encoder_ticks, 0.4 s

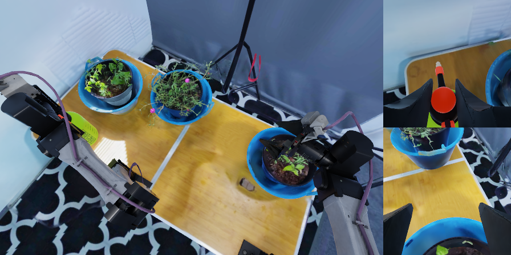R joints 11 85 64 0 -60 -18, 357 -97 252, 30 94 -18, 95 -30 -2, 87. L joints 81 42 47 -16 6 3, 64 599 288, 26 95 -20, 96 -27 -3, 30. Camera 31 16 806, 35 20 -92, 49 -87 0
2172,3010,2772,2043,1369,1845,87,2966,2530,2586,1861,2111,2077,30

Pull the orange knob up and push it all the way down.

2172,3010,2772,2043,1369,1845,87,2970,2538,2549,1851,2111,2071,69
